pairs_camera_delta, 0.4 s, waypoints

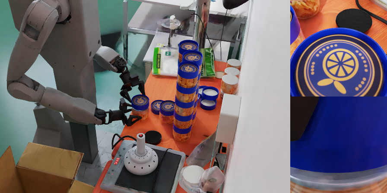R -43 90 1996, 95 -11 31, 31 61 -73, 88. L -42 8 1967, 47 85 -23, -84 35 -42, 88. Camera 1377, 0 -77 -64

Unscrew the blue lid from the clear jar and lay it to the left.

R: position x=+0 y=+0 z=+0 rotation rx=-0.1 ry=-0.1 rz=-0.1 grip=-17 | L: position x=-1 y=-8 z=-6 rotation rx=-0.2 ry=+0.8 rz=+0.1 grip=-13
